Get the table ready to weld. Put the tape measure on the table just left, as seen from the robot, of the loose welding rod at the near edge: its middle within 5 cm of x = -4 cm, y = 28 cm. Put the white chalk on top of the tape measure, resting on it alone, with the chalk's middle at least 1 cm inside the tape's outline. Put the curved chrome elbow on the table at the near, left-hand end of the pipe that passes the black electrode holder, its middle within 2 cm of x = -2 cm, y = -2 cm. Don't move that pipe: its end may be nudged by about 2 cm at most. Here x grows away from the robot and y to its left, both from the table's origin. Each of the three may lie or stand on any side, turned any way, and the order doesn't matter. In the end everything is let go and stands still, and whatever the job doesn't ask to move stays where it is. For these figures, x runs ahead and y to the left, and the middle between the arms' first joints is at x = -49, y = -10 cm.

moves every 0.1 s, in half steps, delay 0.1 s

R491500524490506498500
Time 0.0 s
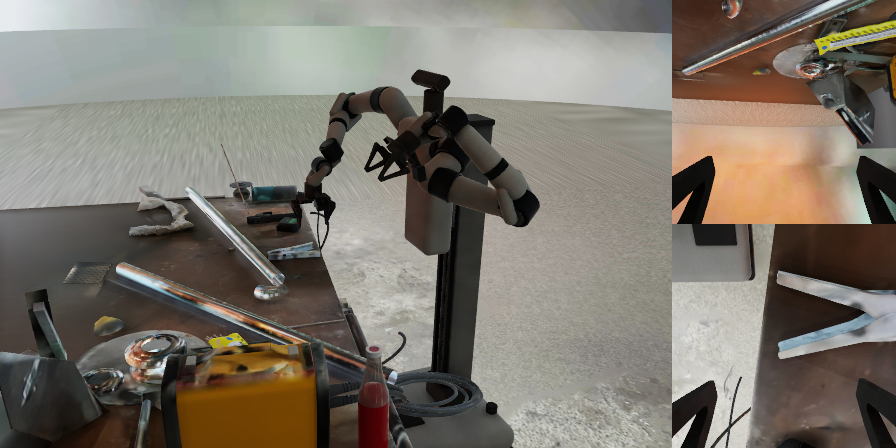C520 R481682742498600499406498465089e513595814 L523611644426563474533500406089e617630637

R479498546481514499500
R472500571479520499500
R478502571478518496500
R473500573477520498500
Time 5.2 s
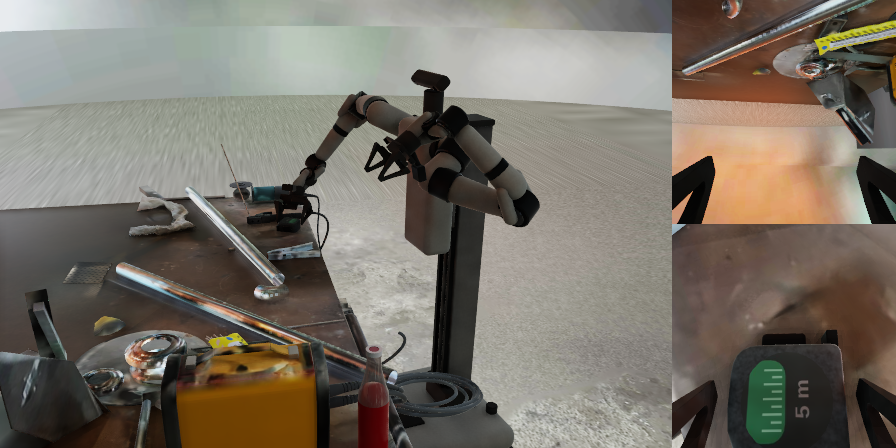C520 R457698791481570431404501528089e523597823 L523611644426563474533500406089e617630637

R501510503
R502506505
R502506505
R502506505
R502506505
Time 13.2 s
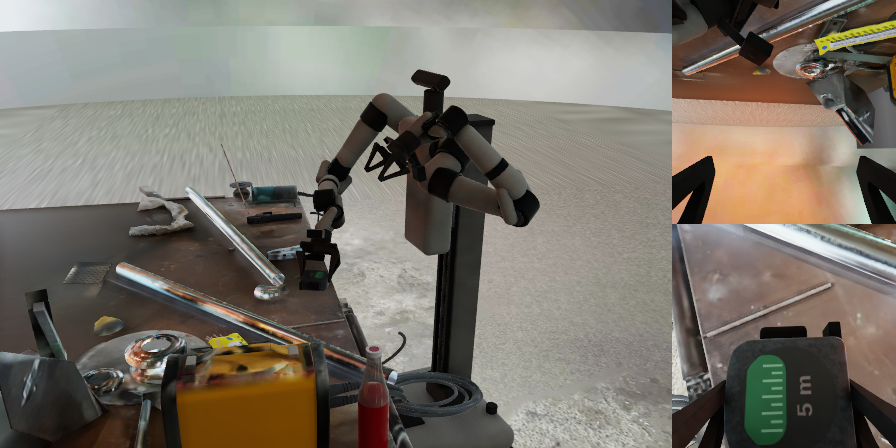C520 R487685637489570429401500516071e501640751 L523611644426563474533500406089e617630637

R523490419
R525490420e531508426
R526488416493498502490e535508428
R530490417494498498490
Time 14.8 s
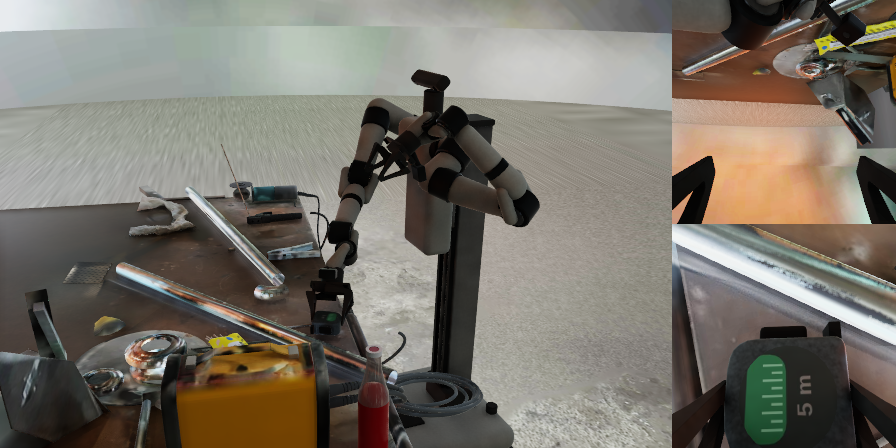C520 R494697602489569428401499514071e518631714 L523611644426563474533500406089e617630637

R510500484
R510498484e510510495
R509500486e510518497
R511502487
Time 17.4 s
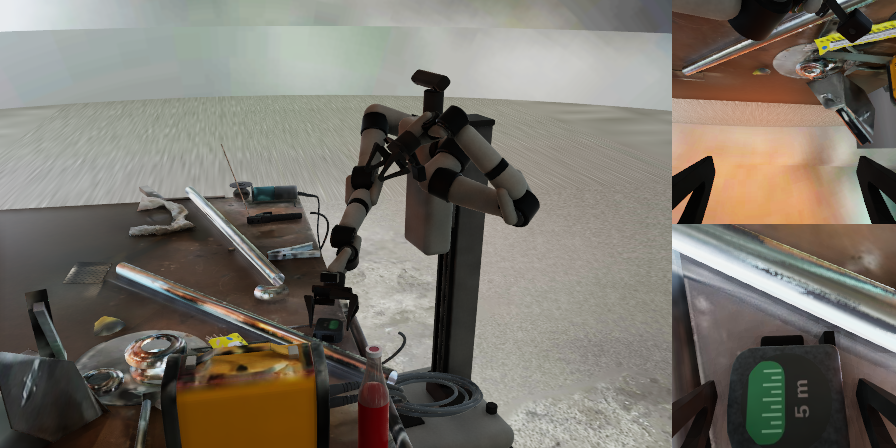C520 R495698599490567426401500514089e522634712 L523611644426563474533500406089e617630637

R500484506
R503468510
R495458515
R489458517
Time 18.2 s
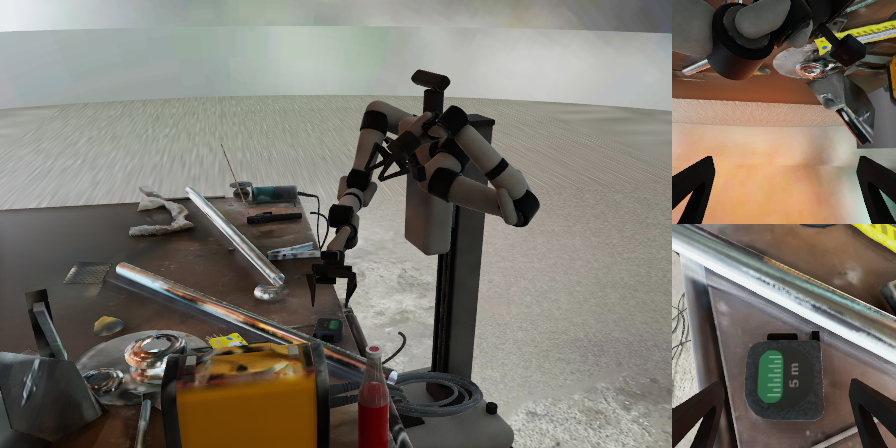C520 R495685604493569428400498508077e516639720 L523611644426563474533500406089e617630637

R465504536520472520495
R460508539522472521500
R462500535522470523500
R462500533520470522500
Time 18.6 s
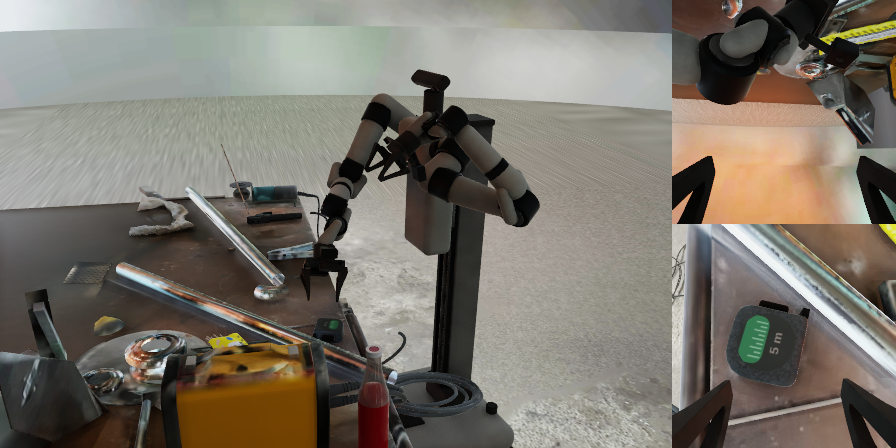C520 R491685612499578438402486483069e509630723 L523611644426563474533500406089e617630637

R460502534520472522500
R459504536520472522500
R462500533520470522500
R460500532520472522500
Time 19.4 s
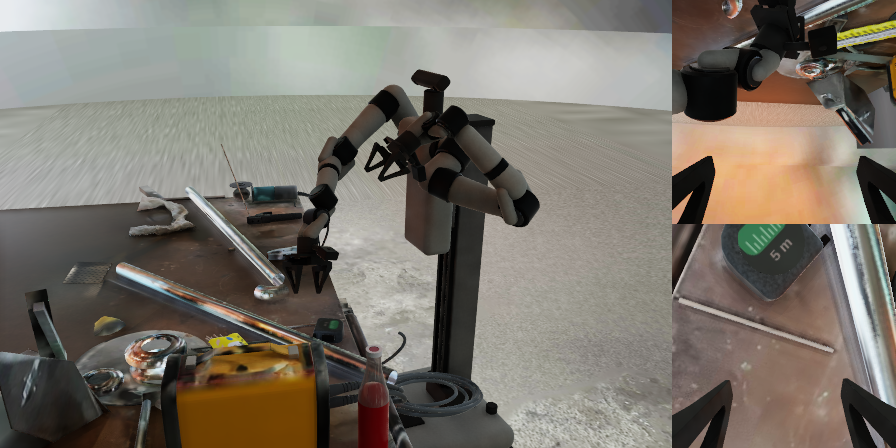C520 R479686624499592460425473440069e504615726 L523611644426563474533500406089e617630637

R462498533520470520500
R462498533520470522500
R462500533518472521500
R460500534518472519500
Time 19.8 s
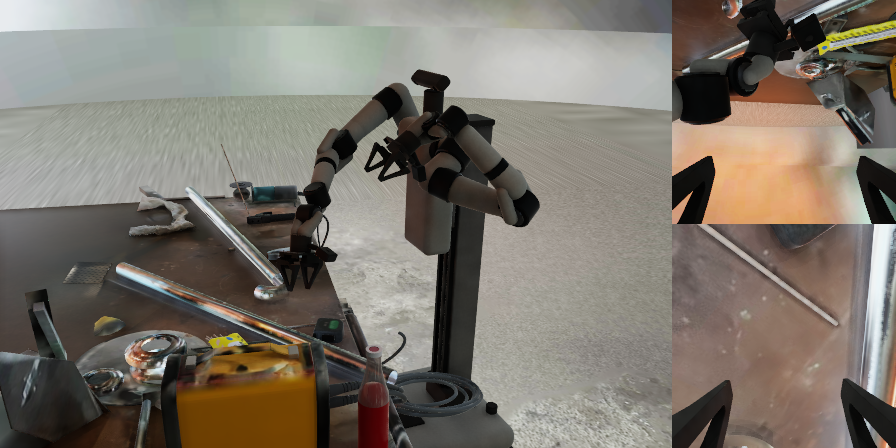C520 R475686629495595470442473424069e504610726 L523611644426563474533500406089e617630637

R461500537520472520500
R461498537520472520500
R462498533520470520500
R460498534520470520500
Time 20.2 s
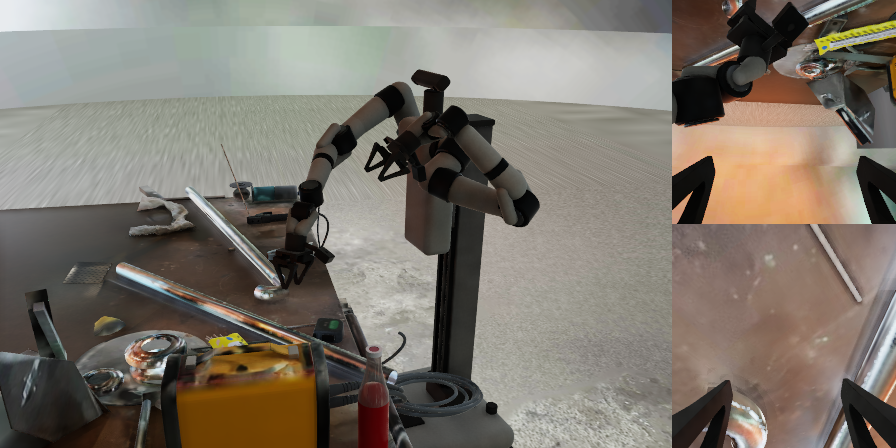C520 R469686636488597481463478410069e504606726 L523611644426563474533500406089e617630637

R464498536520472520500
R468496531518470519500
R466496530517474519500
R466498530515480516500
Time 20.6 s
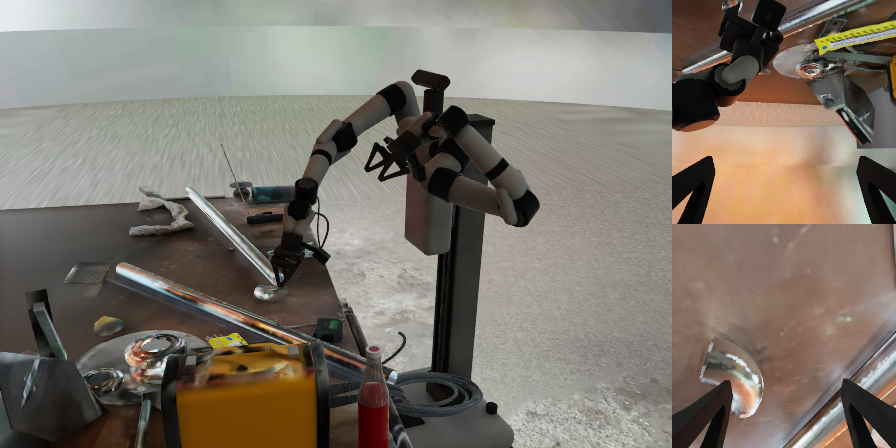C520 R462687642477597491487488402069e504604726 L523611644426563474533500406089e617630637

R472498524512482513500
R482496515507490509500
R485496512505492508500
R483496511505490508500
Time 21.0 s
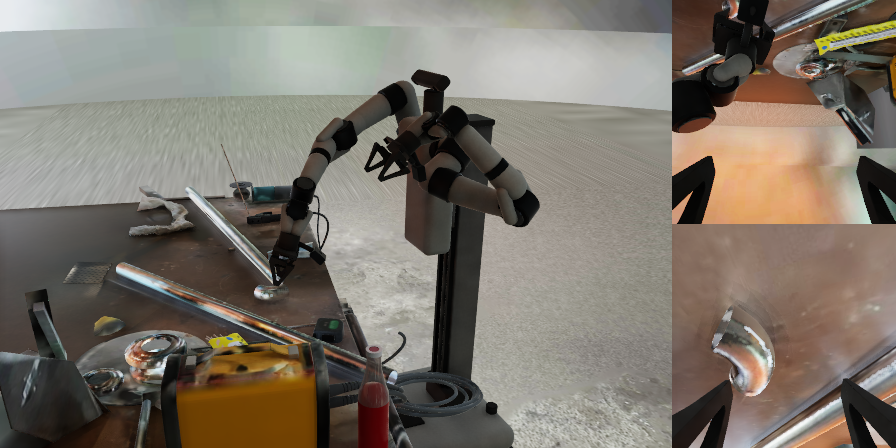C520 R459687646472596495496493400069e504603726 L523611644426563474533500406089e617630637

R485496512508488507500
R485496512506490506500
R483496513505492508500
R486496508505490508500
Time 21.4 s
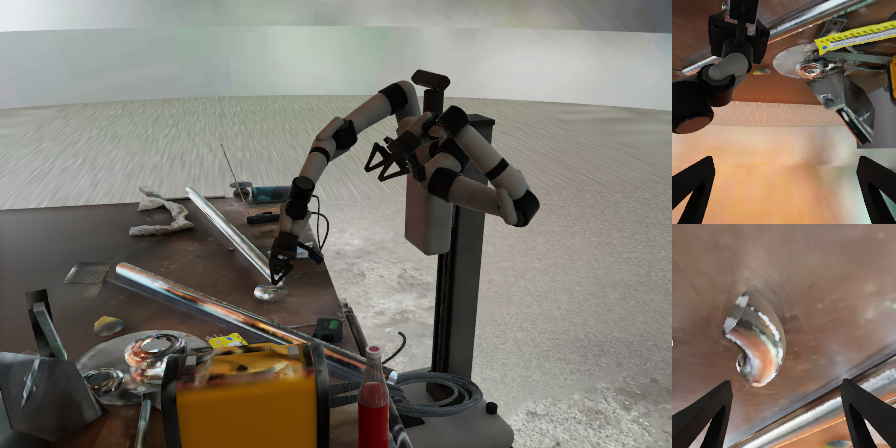C520 R457687648468595497503498400069e504602726 L523611644426563474533500406089e617630637

R487496506504492506500
R492496504
R493496502
R496496499
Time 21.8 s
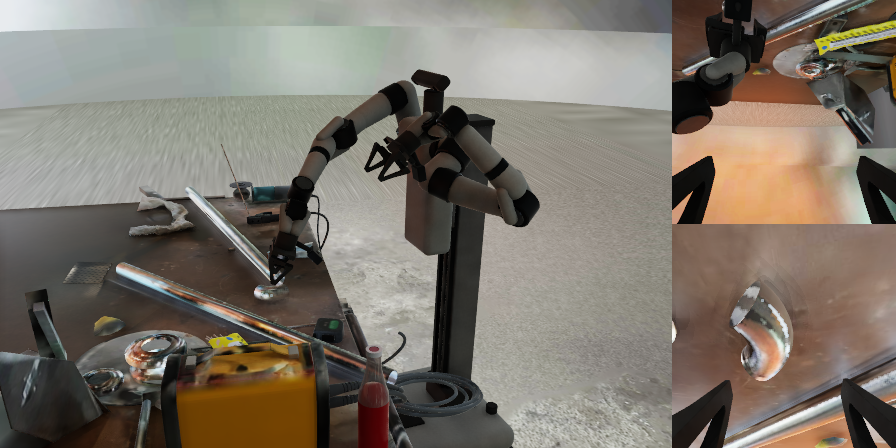C520 R457687649467594498506500400069e504602726 L523611644426563474533500406089e617630637

R496496499
R496498499
R496498501
R496498501
hold
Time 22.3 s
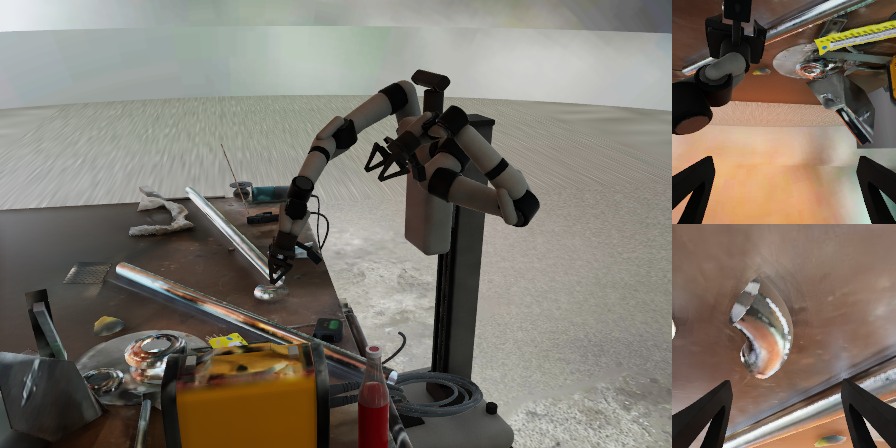C520 R456687649466594498507500400069e504601726 L523611644426563474533500406089e617630637

hold
hold
hold
R503516510
R503534520500498500500
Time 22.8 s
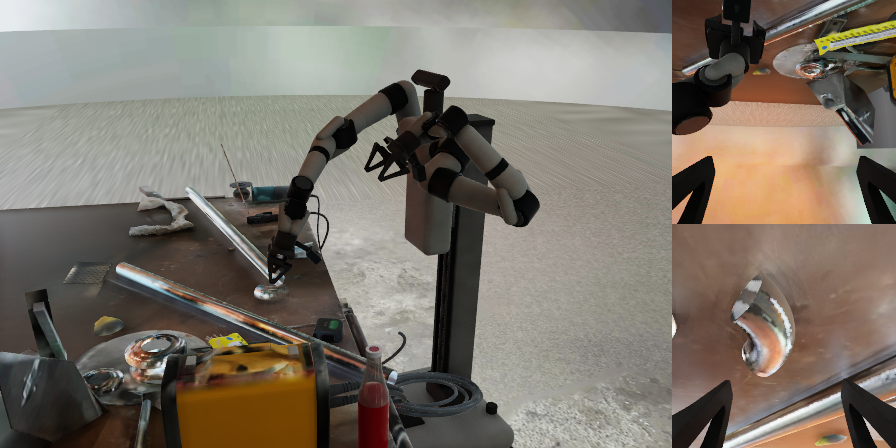C520 R456687649466594498507500400069e504602726 L523611644426563474533500406089e617630637

R501546520
R495544515
R498542510
R506526502
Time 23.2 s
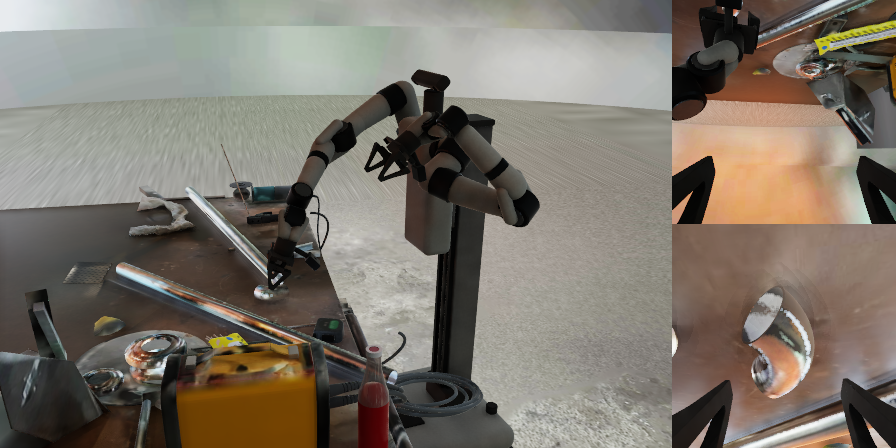C520 R454693652465594498508501400069e504604727 L523611644426563474533500406089e617630637

R508520495
R503520497
R502524501
R504522499
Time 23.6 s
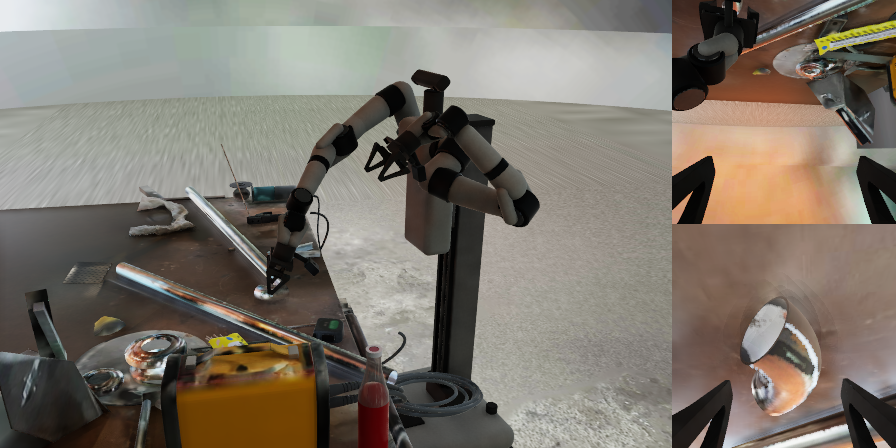C520 R453697653464593498508501400069e505607725 L523611644426563474533500406089e617630637

R505518498
R508516496
R508516496
R506516496
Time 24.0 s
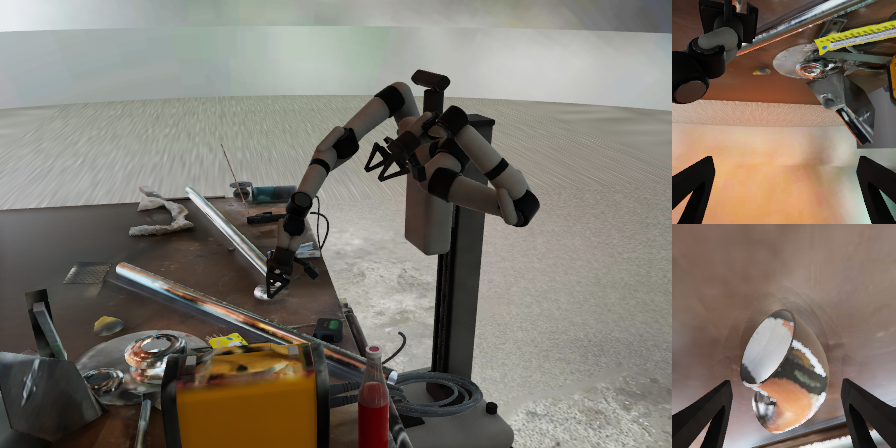C520 R453700653464593498508501400069e505609724 L523611644426563474533500406089e617630637

R505510498
R508506496
R508504496
R508506496
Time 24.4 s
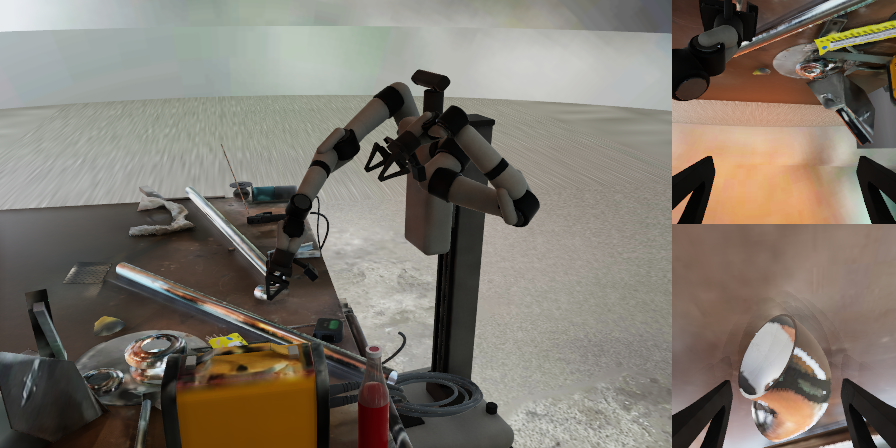C520 R453701653464593498508501400069e506609723 L523611644426563474533500406089e617630637

R508506496
R508504496
R504502499
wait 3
R503502499500498500492
R503502499500498500492
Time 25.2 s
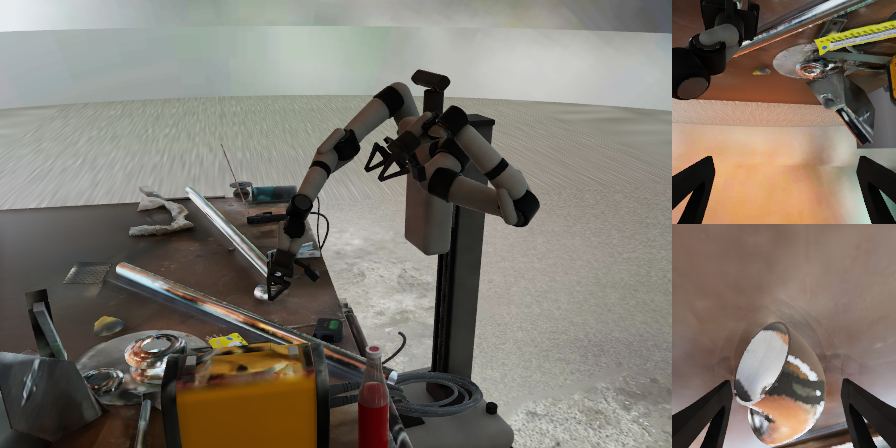C520 R454701652465594498508501400068e506610723 L523611644426563474533500406089e617630637

R500500500500500500485
R500500500500500500485
R500500500500500500485
R500500500500500500485
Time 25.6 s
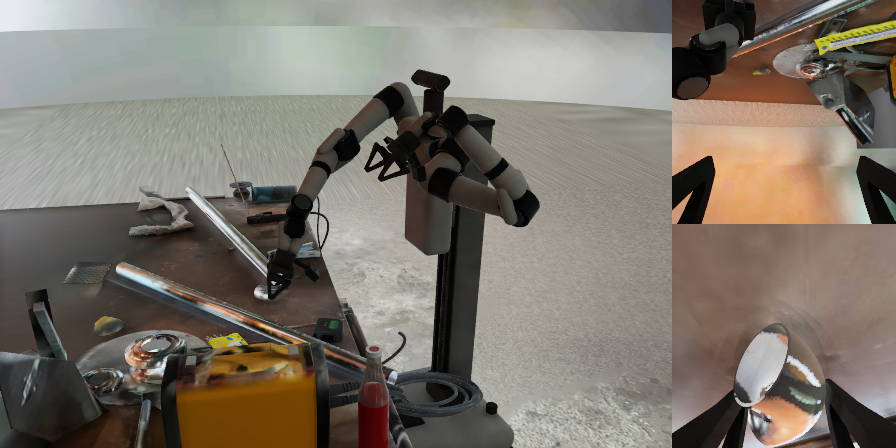C520 R454701652465594498508501400043e506610723 L523611644426563474533500406089e617630637

R500500500500500500485
R500500500500500500485
R500500500500500500492
R500500500500500500492
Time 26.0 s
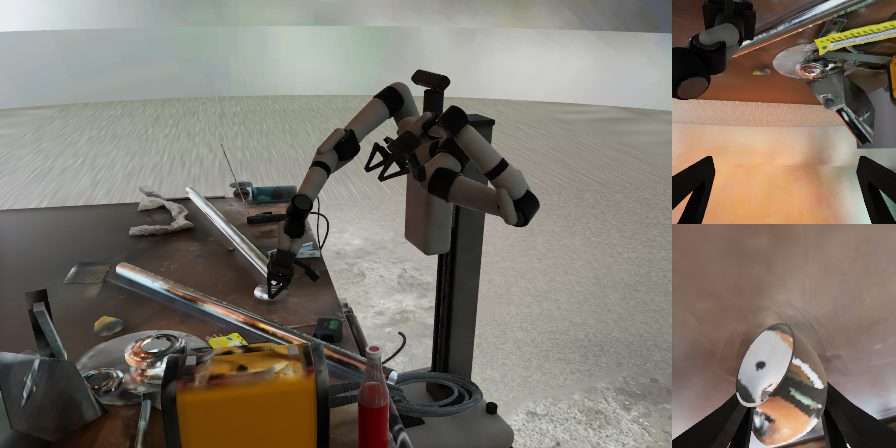C520 R454701652465594498509501400041e506609724 L523611644426563474533500406089e617630637

R500472500500500500492
R500442500
R491448501
R478474507500502506490
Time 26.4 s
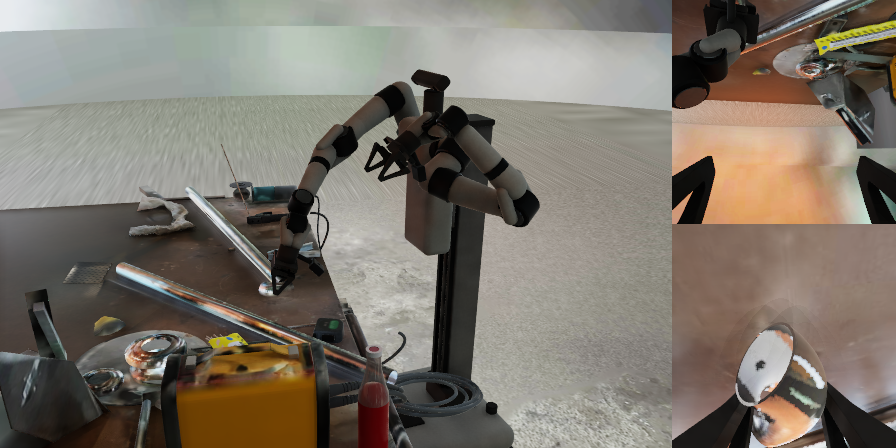C520 R456694650467594496511499401040e504607726 L523611644426563474533500406089e617630637

R485496512
R492500510
R497498503
hold
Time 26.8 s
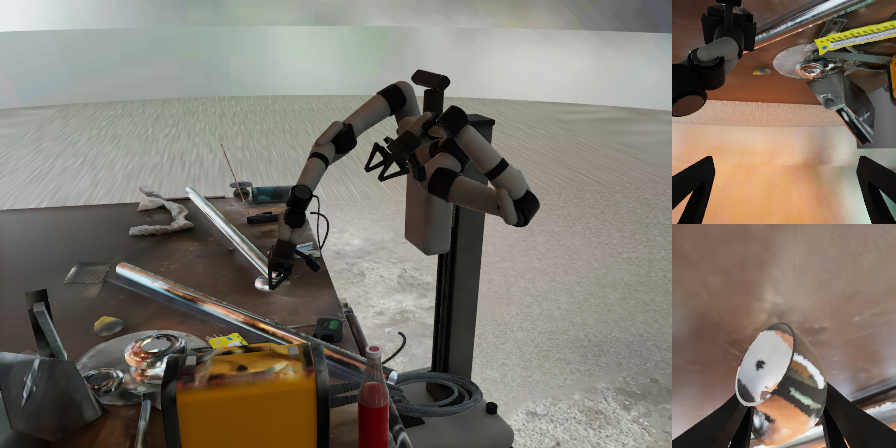C520 R455694652466594496509500400040e503605727 L523611644426563474533500406089e617630637

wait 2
R512500519502504501490
R526500535502506501490
R528498546502508501490
R520492550501510503490
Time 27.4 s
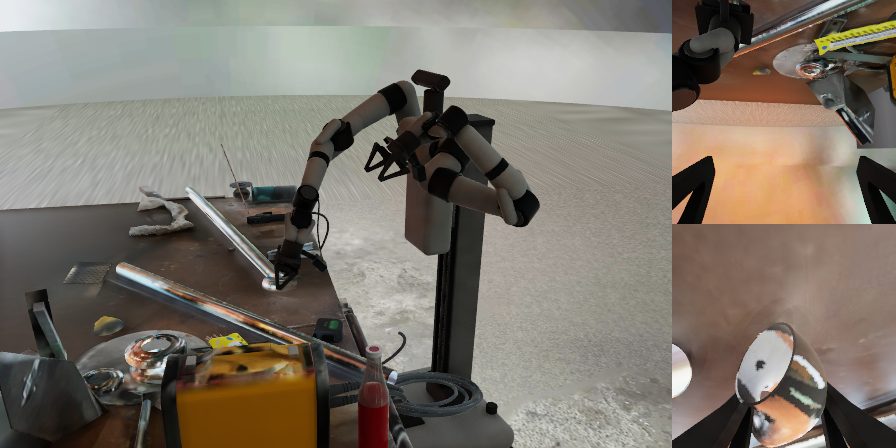C520 R460695655467594497507500400040e501603731 L523611644426563474533500406089e617630637

R507492534501506503490
R507498528500504500490
R511502528499506502490
R515506529502506501490
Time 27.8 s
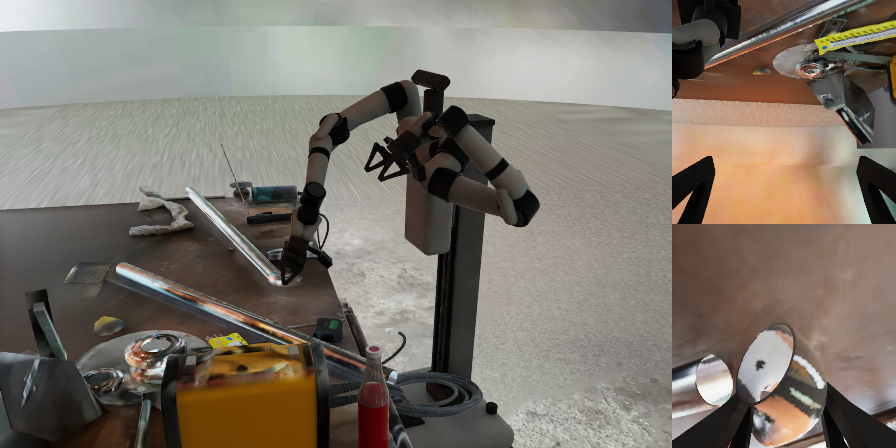C520 R464696663466594499502500400040e499600738 L523611644426563474533500406089e617630637

R507500515
R498502506
R497510503
R499516504
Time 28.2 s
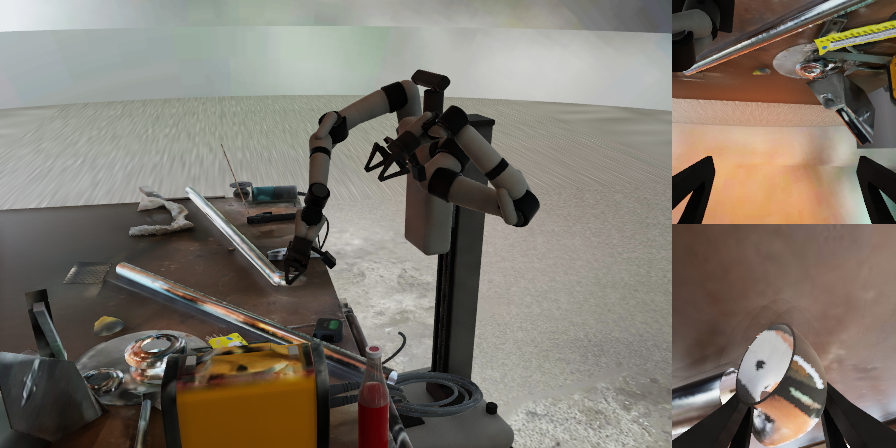C520 R466697665466594500500501400040e498600739 L523611644426563474533500406089e617630637

R497514501
R497514501
R499512497
R499512497
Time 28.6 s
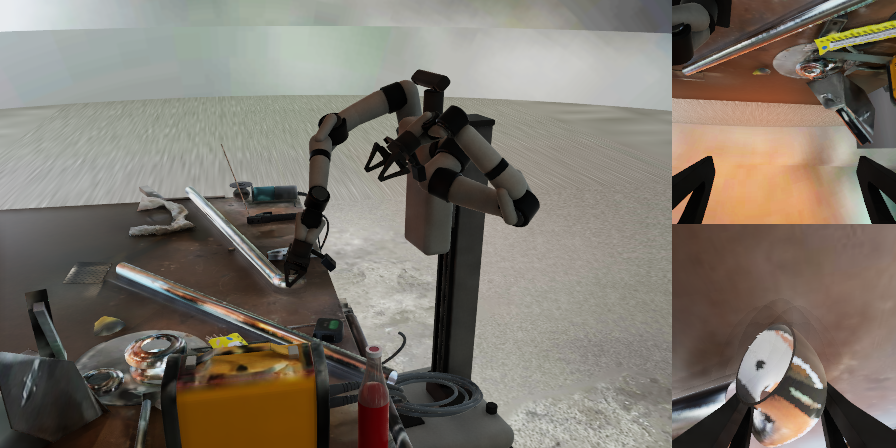C520 R466699666466594501500501400040e498601739 L523611644426563474533500406089e617630637

R497510497
R497506497
R497500497
R497498497
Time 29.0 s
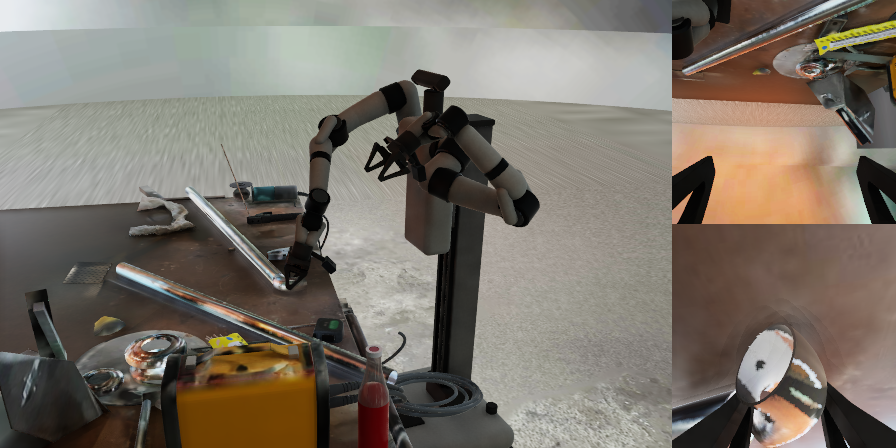C520 R466701666467594501500501400040e498602739 L523611644426563474533500406089e617630637

R497498497
R497498497
R497500497
hold
hold
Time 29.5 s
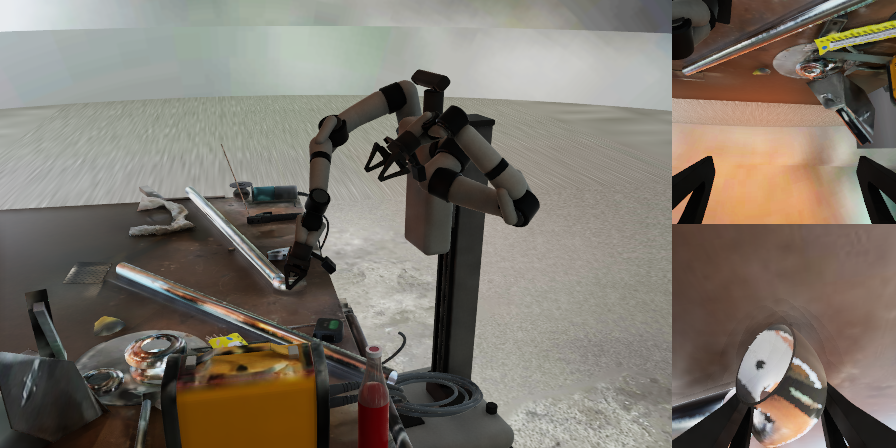C520 R465701666466594501500501400040e498602739 L523611644426563474533500406089e617630637

hold
hold
R500500500500500500514
R500500500500500500514
R500500500500500500510
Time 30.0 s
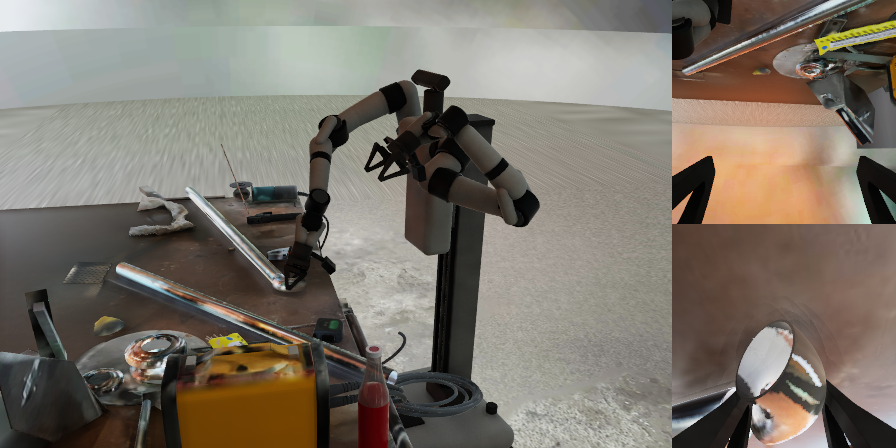C520 R465701666466594501500501400047e498602739 L523611644426563474533500406089e617630637

hold
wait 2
R502482501
R504466499
R509454499
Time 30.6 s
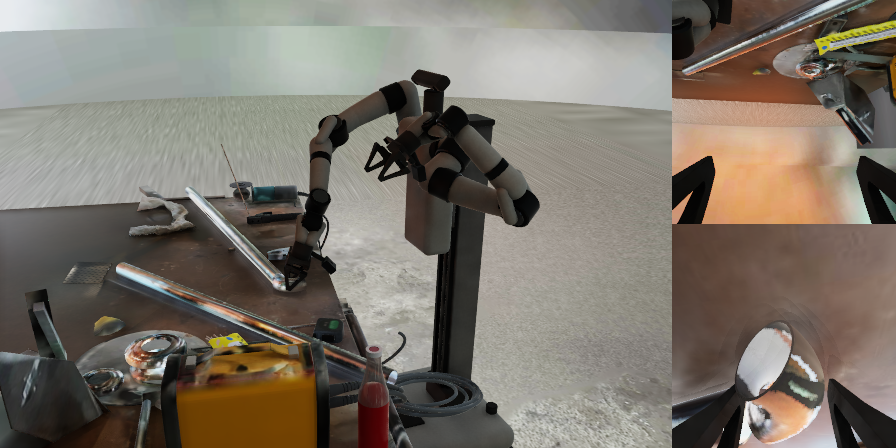C520 R466700665466594500501500400052e498601739 L523611644426563474533500406089e617630637

R502452505
R498444512500506500492
R495436513498508499492
R476452532497516497487
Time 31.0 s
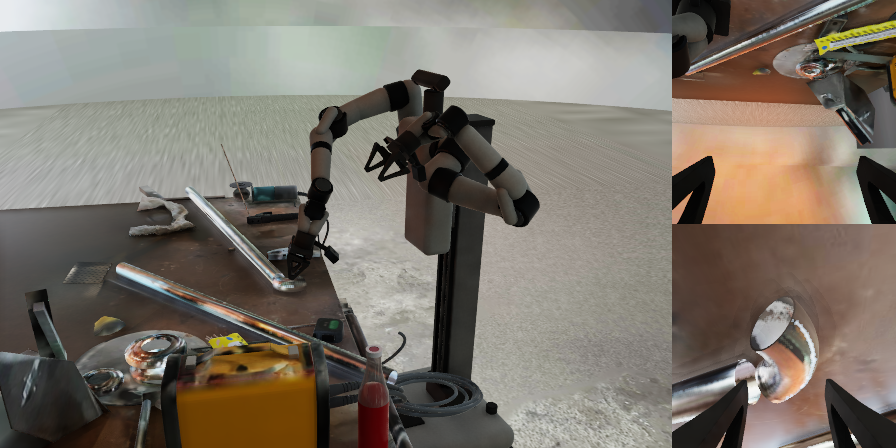C520 R468690667466594500499500400044e498595743 L523611644426563474533500406089e617630637

R460474551498522495491
R453490566498528493500
R456494563496528492500
R459492555494526494500
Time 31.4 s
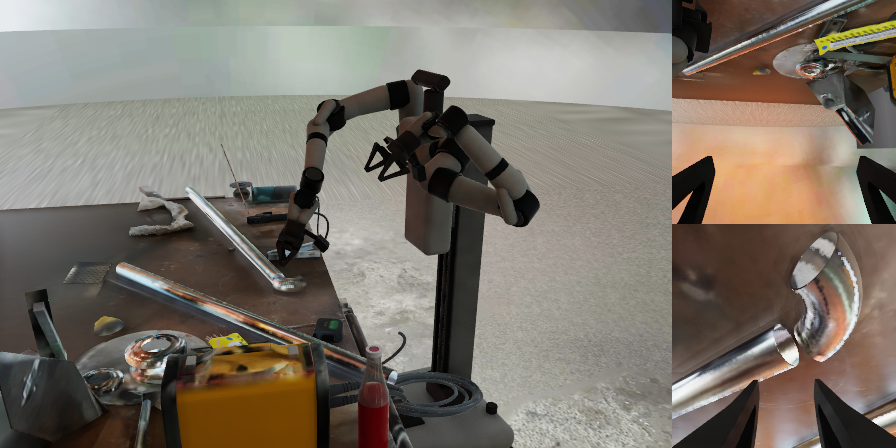C520 R460687676469595503485499401035e497591749 L523611644426563474533500406089e617630637

R460494556495526492500
R460496556495526492500
R459496555494526494500
R458498557495526492500
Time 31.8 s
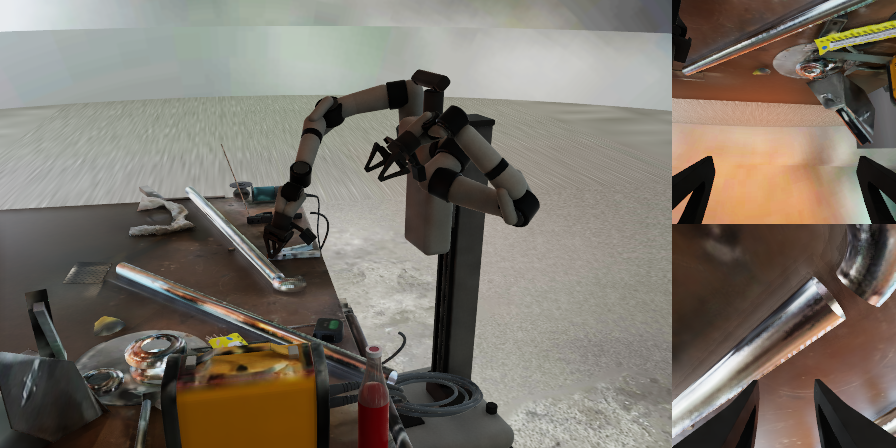C520 R451685688475597505467496406035e495591757 L523611644426563474533500406089e617630637

R455498560496528492500
R455496560496528492500e494510540
R459500560495526492500e494512540
R460502564496526492500
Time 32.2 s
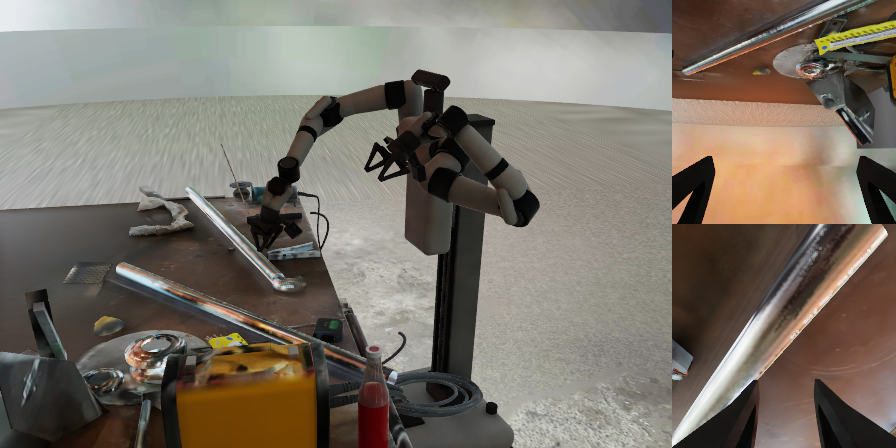C520 R442684698480598505450494413035e494592763 L523611644426563474533500406089e617630637

R458502563496528492500
R460498558495528492500
R460498558495526490500
R460500562497526490500
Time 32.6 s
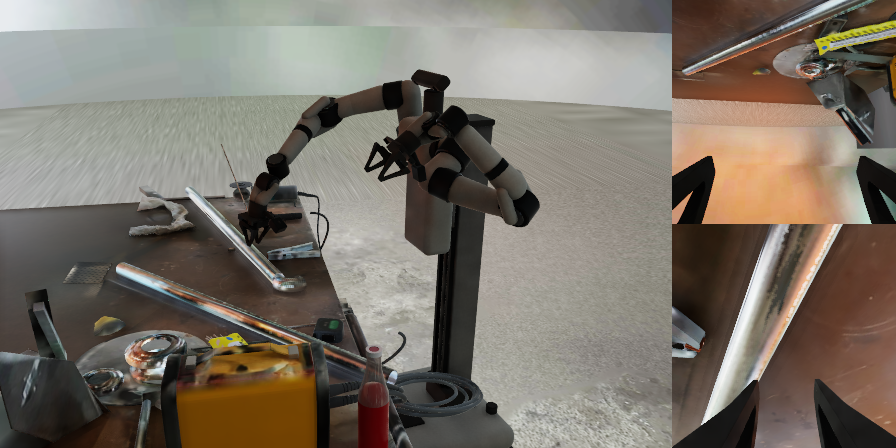C520 R433684710485599506435495424035e494593768 L523611644426563474533500406089e617630637

R461500560495526492500
R464500557495526490500
R462500558495526490500
R462500558495526492500
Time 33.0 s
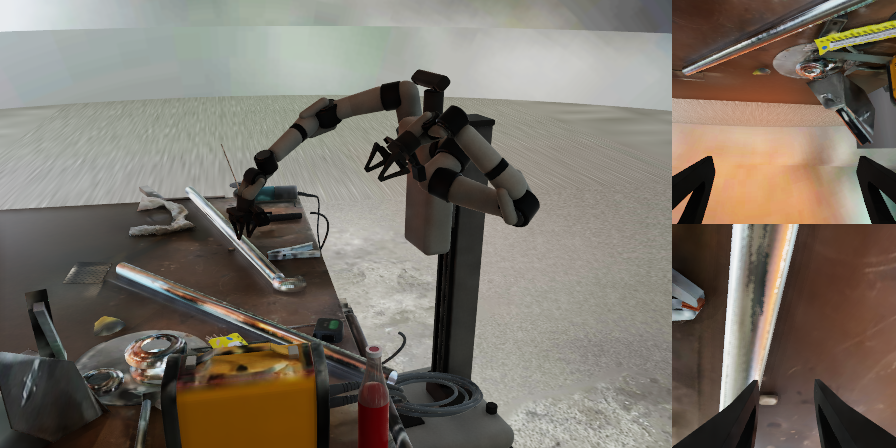C520 R424684721490599505422496438035e493595770 L523611644426563474533500406089e617630637

R464502557495524492500
R468502552495522490500
R473502545496520492500
R481502534496516492500
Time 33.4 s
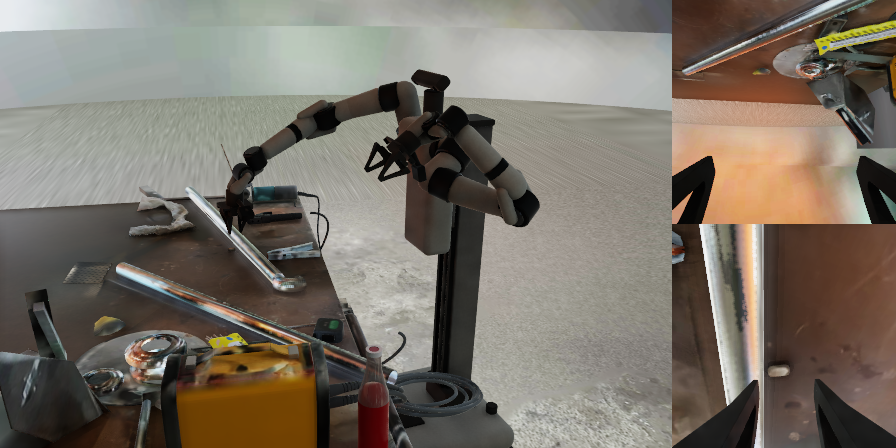C520 R417684731495600504413497450035e493597771 L523611644426563474533500406089e617630637

R493502512498508495500
R495500507497504497500
R494500506497506497500
R488500515498508495500
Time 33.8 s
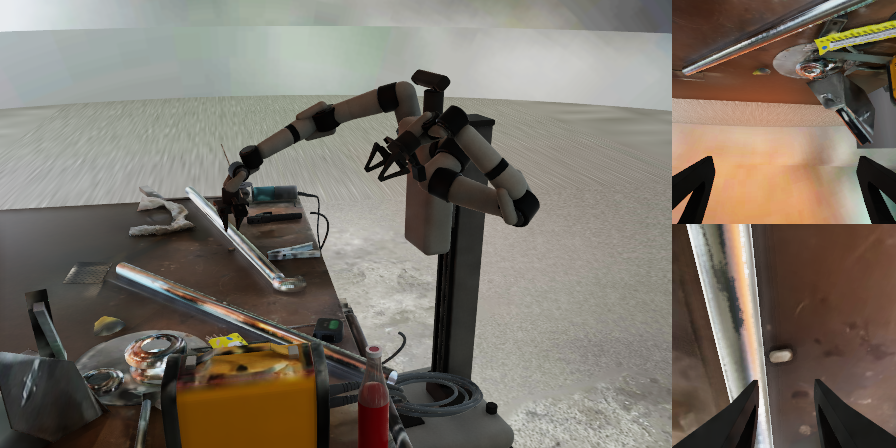C520 R415684735497600503410499457035e492598770 L523611644426563474533500406089e617630637

R493500514499506496500
R497502508499504497500e498508506
R497500503e498508506
R498502506497502497500
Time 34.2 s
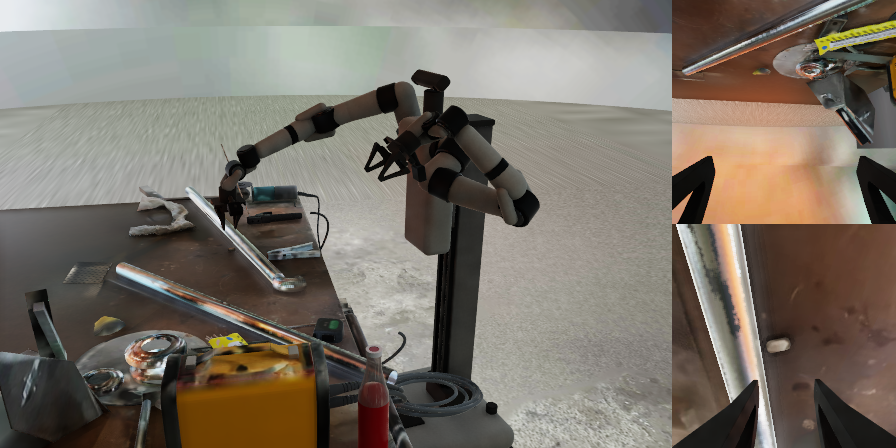C520 R412684738498600502408499460035e492599770 L523611644426563474533500406089e617630637

R496500511498504495500
R496500511
hold
R505502491
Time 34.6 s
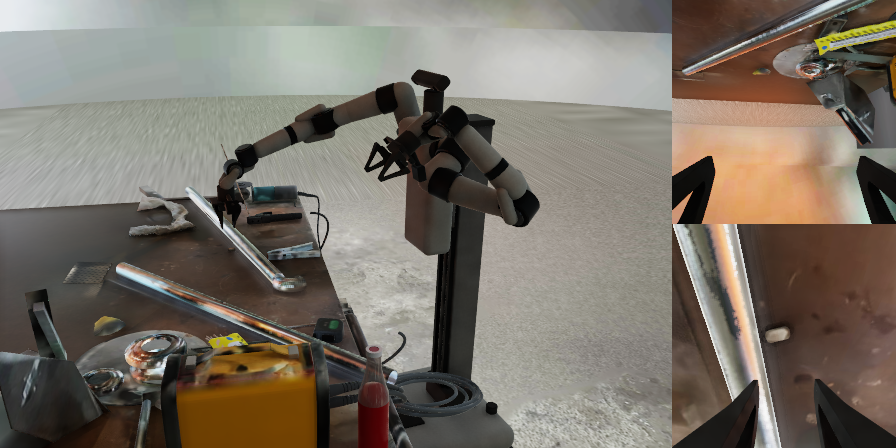C520 R411684741500600502407500463035e491600770 L523611644426563474533500406089e617630637

R502500494
hold
hold
hold
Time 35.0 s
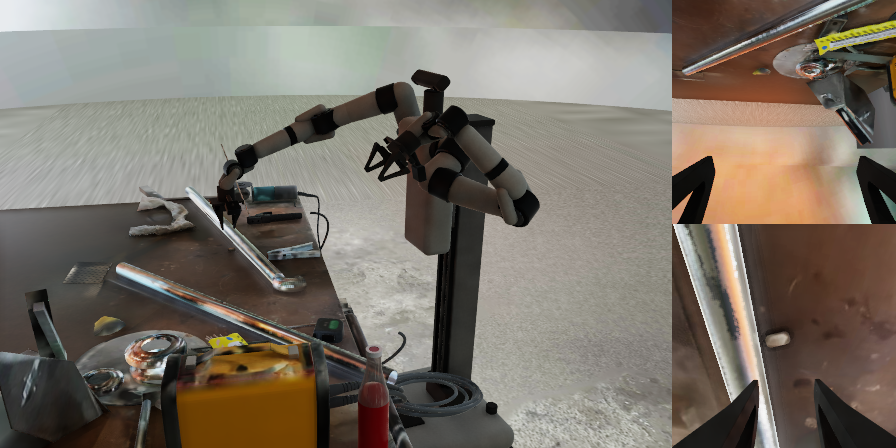C520 R411684740500600501407501462035e491601769 L523611644426563474533500406089e617630637

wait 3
R502518505500496500495
R505540510500488500495
R506552513500488500491
R507548511500494500491
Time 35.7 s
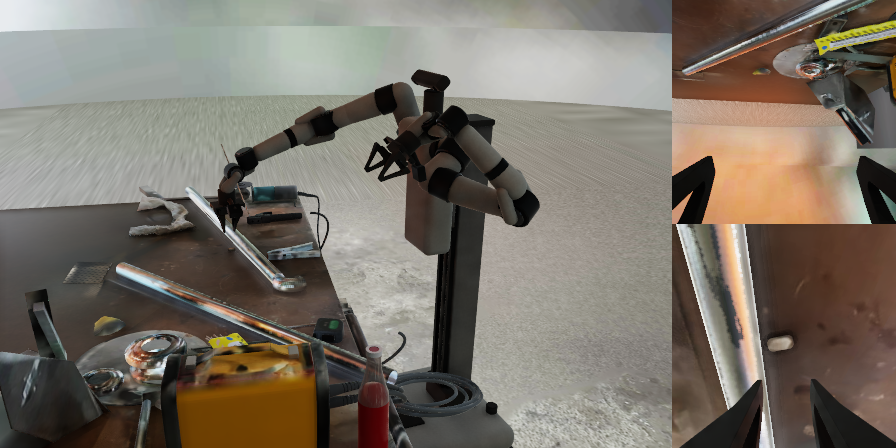C520 R412688741501600501409501458028e491603769 L523611644426563474533500406089e617630637

R504534501499496502491
R499516497499498502491
R499514497499498502491
R500514500499500502493
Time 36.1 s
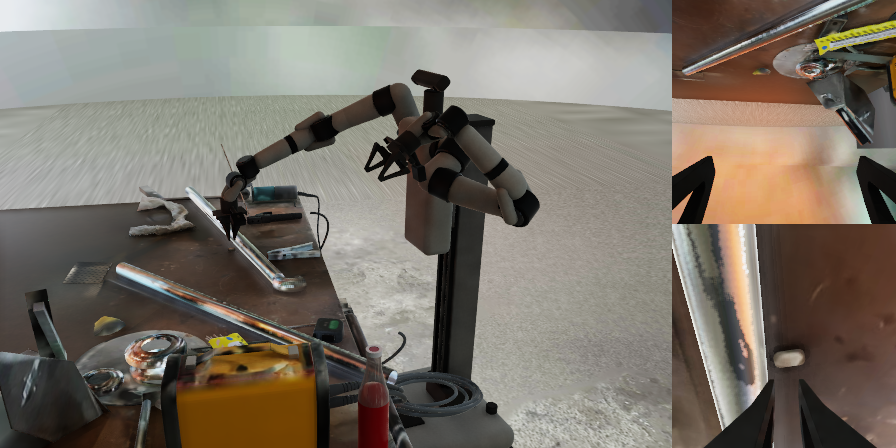C520 R413695742501600502411501455011e491606769 L523611644426563474533500406089e617630637

R502518501499500502495
R500516500500500500495
R500514500
R501512498
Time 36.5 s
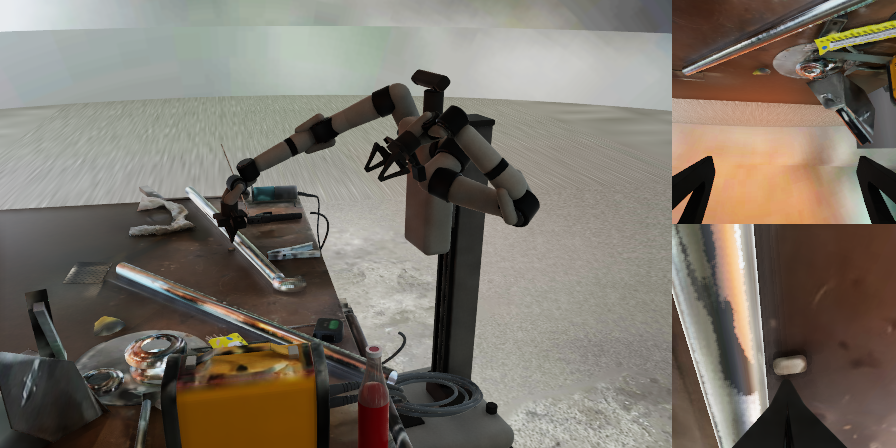C520 R413698742501600502411501455000e491608768 L523611644426563474533500406089e617630637

R501514498
R500512500
R501506498
hold
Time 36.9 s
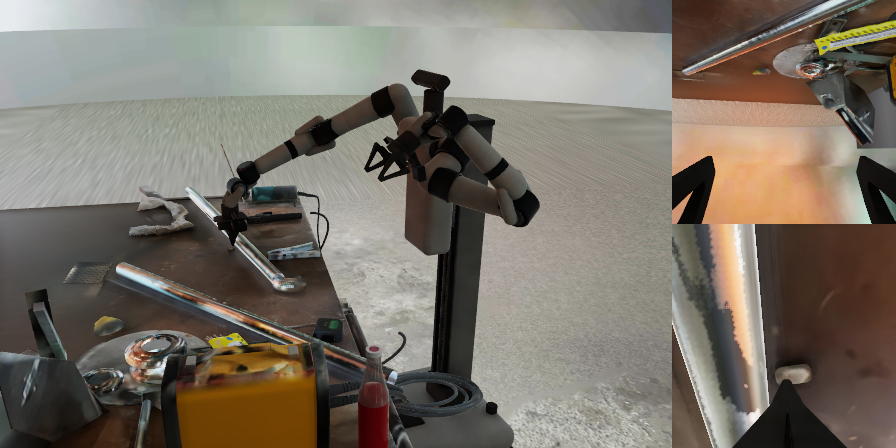C520 R414700743501600502411502455000e491609767 L523611644426563474533500406089e617630637

hold
R496498499
R496498499
hold
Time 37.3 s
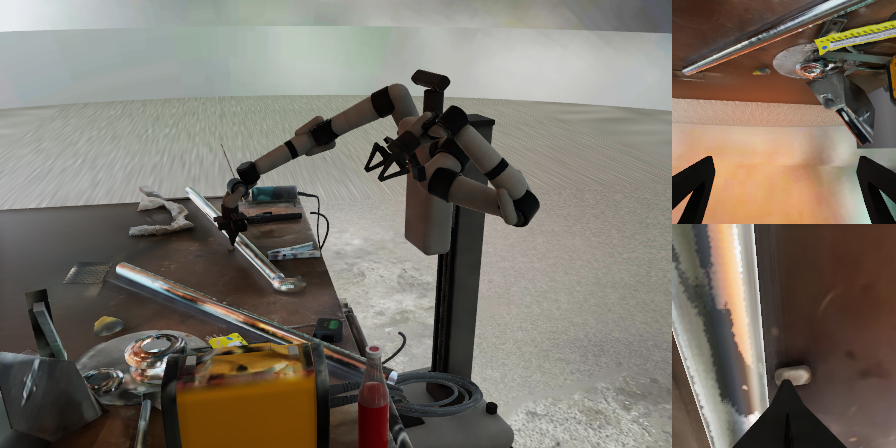C520 R413700742501600502411501455000e491609767 L523611644426563474533500406089e617630637

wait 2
R499502497
R499506497
R501510496
R503512499
R504512501
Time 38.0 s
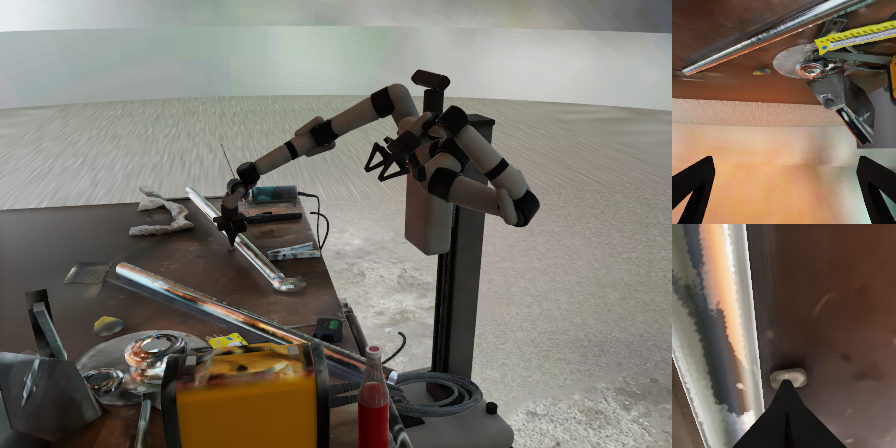C520 R413701742500600501411501455000e491610766 L523611644426563474533500406089e617630637

R502512501
R500512500
R503514499
R506514500
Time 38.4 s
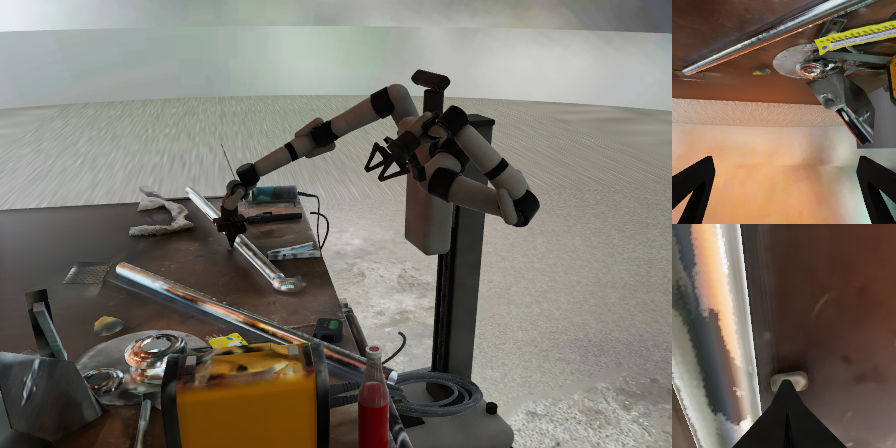C520 R412701742500600501411500455000e491610766 L523611644426563474533500406089e617630637

R508514501
R509514499
R501512496497500501500
R496512494497500503500
R496514494496500505500
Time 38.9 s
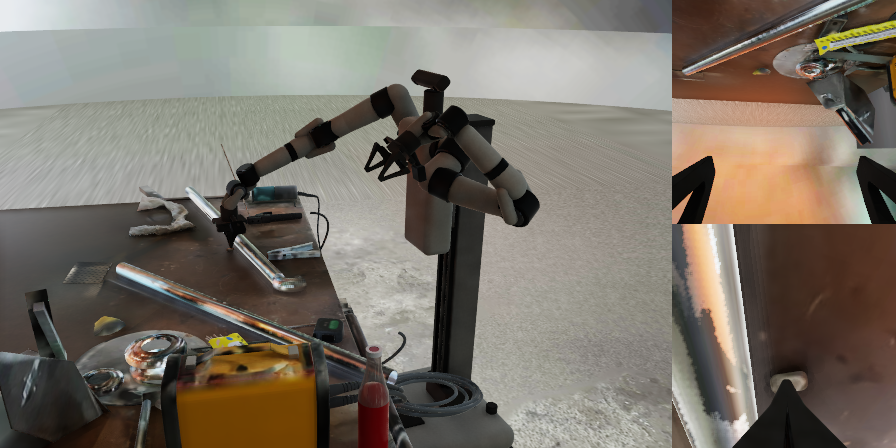C520 R412701742498600501411499455000e491611765 L523611644426563474533500406089e617630637

R498516495
R496514494497500503500
R498516493497500503500
R498514493496500505500
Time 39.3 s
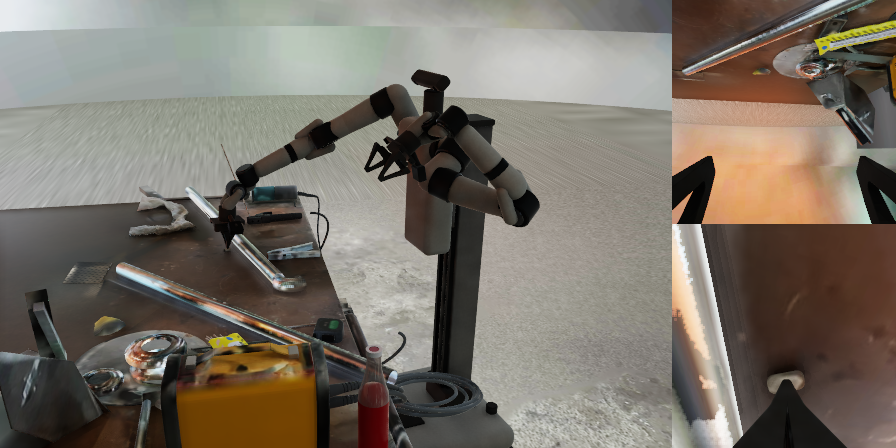C520 R409701740493600498411493455000e490611764 L523611644426563474533500406089e617630637

R500516494499500504500
R501514496
R500514494497498501500
R500516494497500503500
